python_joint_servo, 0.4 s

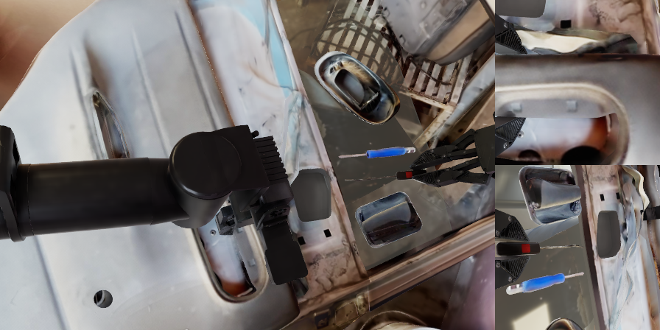R joints -14 -60 28 -60 -24 -25 76, 373 -384 99, 11 72 -68, 99 -15 -1, 17. L joints -81 15 -107 -101 -17 8 -77, 334 -43 125, 2 7 -100, -12 99 6, 71. Camera 156 -4 889, 35 -7 -94, -19 -98 0
right.servo_j([-0.251, -1.051, 0.487, -1.048, -0.412, -0.441, 1.318])
right.gripper.move(0.017)
left.servo_j([-1.421, 0.263, -1.861, -1.766, -0.295, 0.138, -1.351])
left.gripper.move(0.071)

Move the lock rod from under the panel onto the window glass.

right.servo_j([-0.252, -1.051, 0.488, -1.047, -0.410, -0.443, 1.319])
right.gripper.move(0.029)
left.servo_j([-1.416, 0.255, -1.863, -1.758, -0.297, 0.149, -1.367])
left.gripper.move(0.083)
